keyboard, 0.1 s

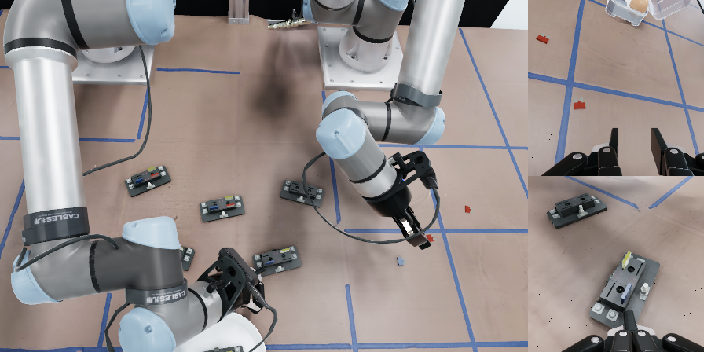R 35 778 218, 55 68 49, 66 0 -75, 0. L 355 699 273, 67 66 -34, -2 -44 -90, 32. Camera 798, 5 86 50, 100 -6 0

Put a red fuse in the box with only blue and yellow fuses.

L> d20 f8 w12 i3 e1 l2 x1
